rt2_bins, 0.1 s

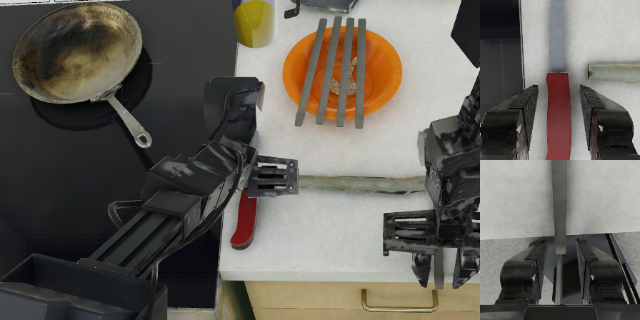R 255 -272 4, -8 4 -100, -51 -86 1, 31. L 478 -116 16, 38 -21 -90, -49 -87 0, 41. Camera -12 0 854, 54 -12 -84, -40 -91 -13

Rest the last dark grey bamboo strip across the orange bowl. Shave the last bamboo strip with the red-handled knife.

0 128 128 128 128 128 128 131 128 128 128 128 128 128 96
